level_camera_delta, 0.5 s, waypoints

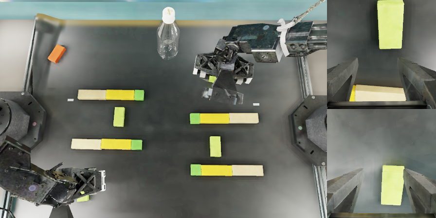R 151 661 271, 0 100 -4, -98 1 20, 42. L -217 654 -13, 1 100 4, -100 1 -8, 44. Camera 704, -1 96 27, 100 1 0

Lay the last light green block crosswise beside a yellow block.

R496506536505504500501 L488510470496497501501
